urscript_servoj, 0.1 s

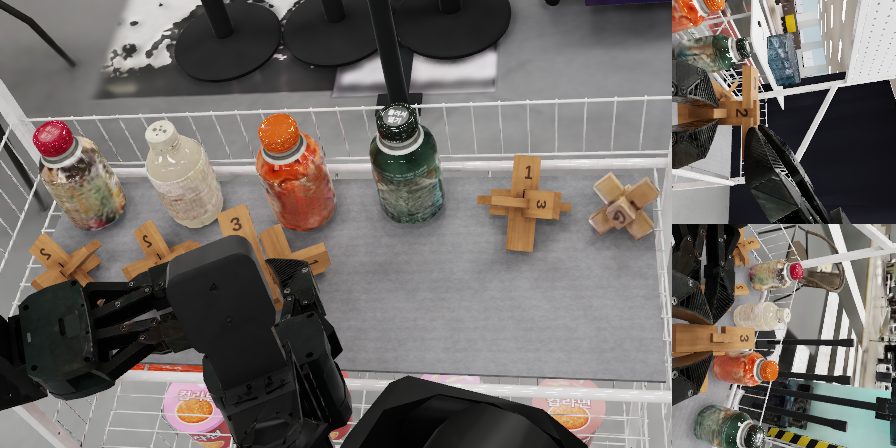R joints -20 -32 49 -122 -54 38 -42, 493 21 177, 81 39 -43, 44 -90 1, 24. L joints -38 42 -80 -66 52 -40 -29, 511 55 137, 42 -91 -4, -90 -41 -13, 8. Camera 151 -202 733, 56 24 -79, 14 -97 -19
servoj([-0.3488, -0.5589, 0.8620, -2.1373, -0.9507, 0.6596, -0.7349]) # right
rq_move(190) # right
servoj([-0.6566, 0.7278, -1.4016, -1.1445, 0.9111, -0.7063, -0.5037]) # left
rq_move(234) # left

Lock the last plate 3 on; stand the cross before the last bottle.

servoj([-0.3330, -0.5619, 0.8425, -2.1327, -0.9580, 0.6541, -0.7146]) # right
rq_move(255) # right
servoj([-0.6568, 0.7301, -1.4027, -1.1455, 0.9117, -0.7037, -0.5031]) # left
rq_move(255) # left
